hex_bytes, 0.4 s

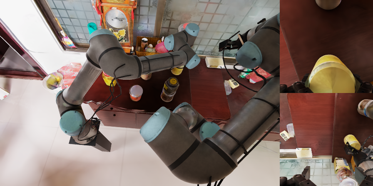R 449 540 521, 2 88 47, -100 -2 8, 87. L 298 848 671, 1 100 1, -92 0 40, 82. Camera 957, 2 89 46, 100 -2 0

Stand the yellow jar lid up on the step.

80080080080080080001778E77876E9726CE6F2828
